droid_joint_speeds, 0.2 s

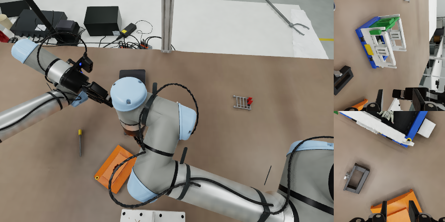R joints 27 -31 84 -98 113 127, 383 77 151, -11 7 -99, -81 -58 5, 33. L joints -55 -137 -45 -213 -158 254, 502 179 212, -31 -81 -50, -18 -47 86, 44. Camera 255 -28 725, 40 -1 -92, 4 -100 3

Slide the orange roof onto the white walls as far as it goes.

[-0.31, 0.17, -0.39, 0.38, 0.01, -0.57, 0.62, 0.00, 0.00, 0.00, 0.00, 0.00, 0.00, 0.50]
